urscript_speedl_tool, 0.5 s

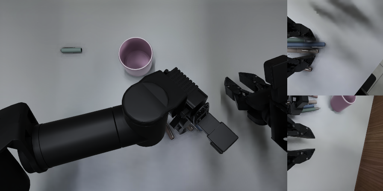R 217 609 124, -20 80 56, 94 0 34, 32. L 103 685 18, 19 96 -20, -73 0 -68, 47. Camera 702, -4 99 14, 100 4 0

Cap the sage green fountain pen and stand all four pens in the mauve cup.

speedl(in_tool([0.000, 0.000, 0.000, 0.00, 0.00, 0.00]), a=5) # right
rq_move(180) # right
speedl(in_tool([0.000, -0.001, 0.000, 0.00, 0.00, 0.00]), a=5) # left
rq_move(255) # left
